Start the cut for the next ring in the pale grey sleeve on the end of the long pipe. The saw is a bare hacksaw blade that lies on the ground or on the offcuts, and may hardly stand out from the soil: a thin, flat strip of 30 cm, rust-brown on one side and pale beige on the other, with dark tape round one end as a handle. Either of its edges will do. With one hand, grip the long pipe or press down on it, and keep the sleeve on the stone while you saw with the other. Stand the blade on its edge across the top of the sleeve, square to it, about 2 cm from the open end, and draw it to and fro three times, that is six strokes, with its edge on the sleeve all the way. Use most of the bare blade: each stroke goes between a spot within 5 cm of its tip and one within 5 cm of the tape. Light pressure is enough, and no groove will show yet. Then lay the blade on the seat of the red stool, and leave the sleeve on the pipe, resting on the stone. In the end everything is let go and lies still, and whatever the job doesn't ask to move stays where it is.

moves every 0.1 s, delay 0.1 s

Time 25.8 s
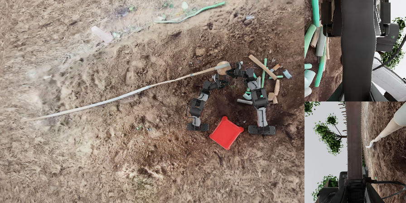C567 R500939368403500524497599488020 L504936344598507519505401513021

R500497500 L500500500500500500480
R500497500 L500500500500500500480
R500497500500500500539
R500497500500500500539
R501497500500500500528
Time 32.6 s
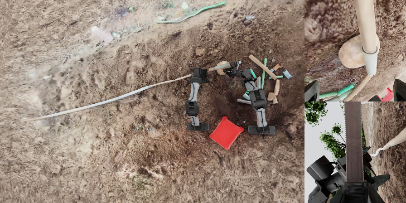C567 R496932375404497529493599485020 L461946372539584537498461592080

R513528522488481497490 L453515523483472527500
R509538511490484498490 L459530522487477524500
R507542504493488499490 L467542522491481520500
R505539500495492499490 L480548515493488513500
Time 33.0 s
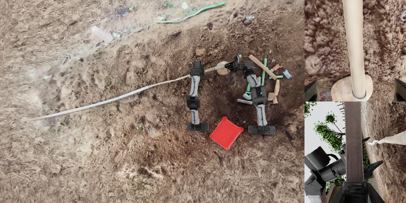C567 R498937381402501517497597476020 L450951379513595529486473595080

R505534500496495499490 L489546510496492508500
R506523501498497499490 L495533508499496504500
R506515503 L498524506500497503500
R506512503 L500519499498498502500
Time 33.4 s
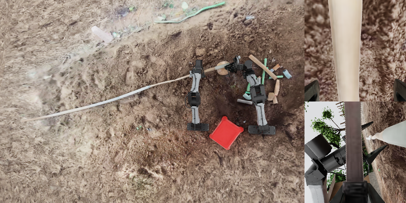C567 R498944380401502513498596472020 L446963383503596527481474595080

R506513504 L500516496497499501500
R506513504 L501513494497499501500
R506513503 L501512494497499501500
R506514503 L501512494497499501500
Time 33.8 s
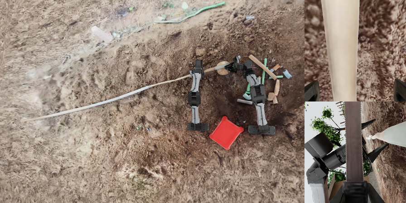C567 R498943380401502513498596473020 L446965384502596528480473594080

R506514503 L501512494497499501500
R506514503 L501512494497499501500
R506514503 L502512494497499501500
R507514503 L502511495497500500500
R506513503 L502508496
R504509502 L501506497
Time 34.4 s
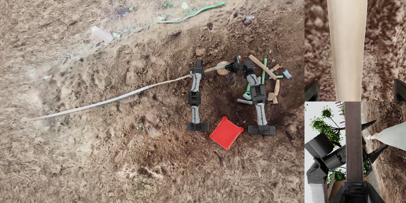C567 R499945381401502512499596473020 L446966383501596526480475595080

R502504501 L501505497
R501503501 L501505498
R501503501 L501505497
R501503501 L501505498
R501503501 L501505497
R501503501 L501505498
R501503501 L501505498
R501503501 L501505498
R501503501 L501505498
R501504501 L501504498
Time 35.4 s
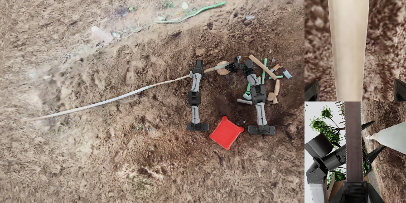C567 R499946381401502512499596473020 L446967383501597526480475595080

R501504500 L501504498
R501503500 L501504498
L501503498
L501503498
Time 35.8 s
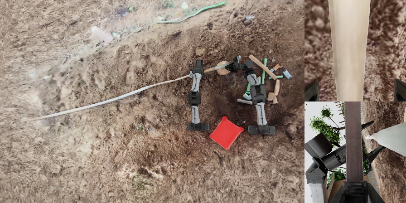C567 R500946381401502512499596473020 L446967383501597526480475595080

R501503500 L501503497499500500460
R502505499 L501503495499500500460
R502506499 L501503495499500500460
R502506498 L502500496499500500460
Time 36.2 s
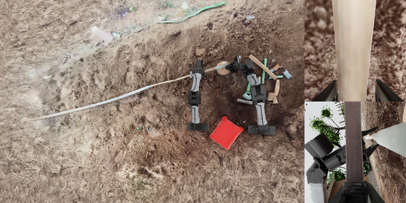C567 R500947381401502512499596472020 L446969382501597524480477595029

R502507497 L502496498501500500471
R502507497 L502496498501499500478
R502508497 L502499497500499500478
R502510496 L502502494500499499478
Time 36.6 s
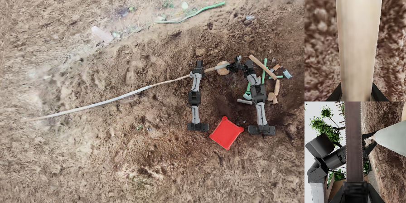C567 R500947381401502512499596473020 L445969383501597525481476595023

R502510496 L502506493
R502510495 L502509491
R502510495 L502512490
R502510495 L502515489497499499490
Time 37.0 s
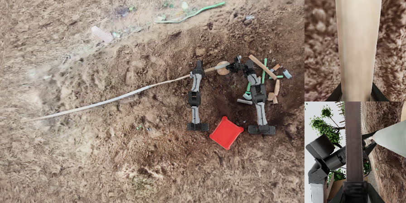C567 R500947381401502512499597474020 L445969383500596528481473594023

R501511495 L502515489496499499490
R501511495 L502515489495499499490
R501508496 L502515489495499498490
R501506497 L502515489495499498490
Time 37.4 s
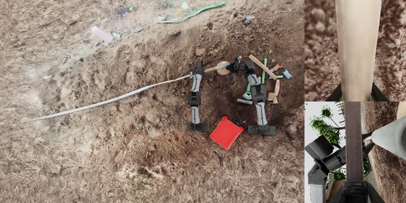C567 R501948381401502512499596473020 L445969383500596529481471594023

R501506497 L502515489495499498490
R501506497 L502515489495499498490
R500506497 L502515489495499499490
R500506497 L502515489495499499490
R500506497 L502515489495499499490
R500506497 L502515489495499498490
R500506497 L502515489495499498490
R500505498 L502515489495499498490
R500503499 L502515489495499498490
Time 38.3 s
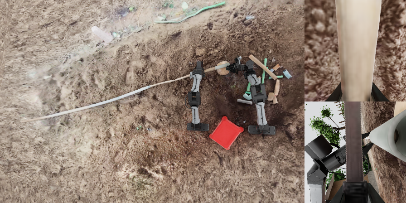C567 R501949380401502512499596473020 L445969383500596529481471594023

L502515489495499499490
L502515489495499499490
L502515489495499499490
R498505500 L502515489495499498490
R497510501 L502515489495499498490
R495514502 L502515489495499498490
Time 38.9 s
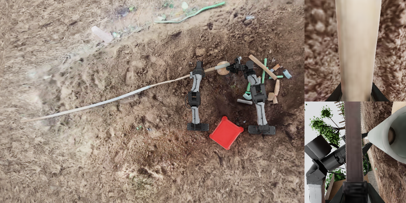C567 R501951380401502512499596472020 L445969383500596529481471594023

R493514503 L502515489495499498490
R494512504 L502515489495499499490
R495516505 L502515489495499499490
R500511501 L502515489495499499490
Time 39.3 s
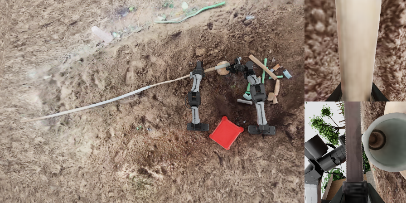C567 R501953380401502511499597475020 L445969383500596529481471594023

R505506496496500500490 L502515489495499498490
R505499483495500500490 L502515489495499498490
R506494471494500500490 L502515489495499498490
R507489460492499500490 L502515489495499498490
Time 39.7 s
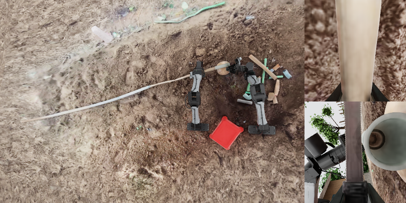C567 R502953377401501513498598479020 L445969383500596529481471594023

R506487456493498500490 L502515489495499498490
R503488463493497500490 L502515489495499499490
R503487462494497500490 L501515489495499499490
R504486458494497500490 L501515489495499499490
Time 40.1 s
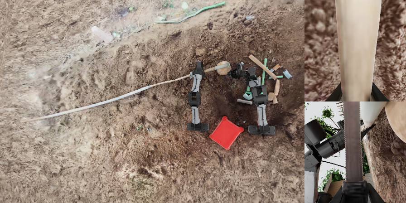C567 R504951367401502514499597477020 L445969383500596529481471594023

R503487462494497500490 L502515489495499498490
R502488464494496500490 L502515490495499498490
R503491463495497500490 L502515490495499498490
R500492466494497501490 L502515490495499498490
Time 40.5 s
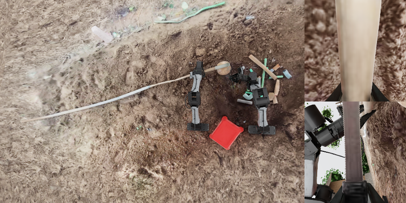C567 R506948355401502514499597478020 L445969383500596529481471594023

R497494472494497501490 L502515490495499499490
R493497487493497501490 L501515490495499499490
R491498497492497500490 L501515490495499498490
R489505511492497500490 L502515490495499498490
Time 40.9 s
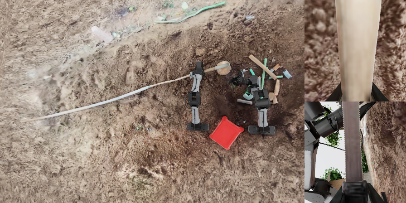C567 R506948350401502514499598480020 L445969383500596529481471594023

R487510524493497500490 L502515490495499498490
R486515535493498500490 L502515490495499499490
R487516538493498500490 L501515490495499499490
R488514532493499500490 L502515490495499498490
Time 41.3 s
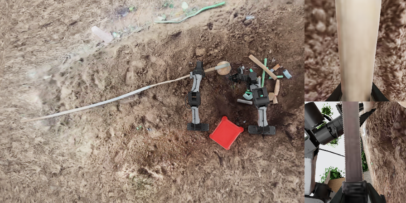C567 R505950359401502512499598480021 L445969383500596529481471594023

R488514532492499500490 L502515490495499498490
R488515535492499500490 L502515490495499498490
R489515532492500500490 L501515490495499498490
R489515531492500500490 L501515490495499499490
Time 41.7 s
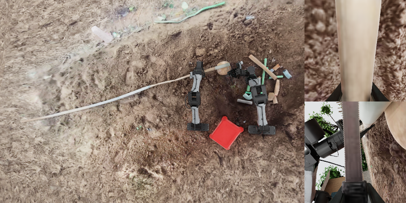C567 R503953371401502511499598480021 L445969383500596529481471594023

R490516534491501500490 L501515489495499499490
R493515530491501500490 L501515489495499499490
R496514523492501500490 L502515489495499498490
R501508509492501500490 L502515489494499498490
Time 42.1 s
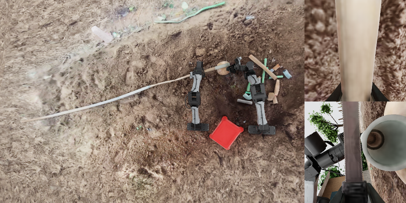C567 R502954380400501510499598480021 L445969383500595530481471594023

R504503499492502500490 L502515489494499498490
R504498483492501500490 L502515489495499498490
R505492471491501500490 L501515490495499498490
R506488461491500500490 L501515489494499499490
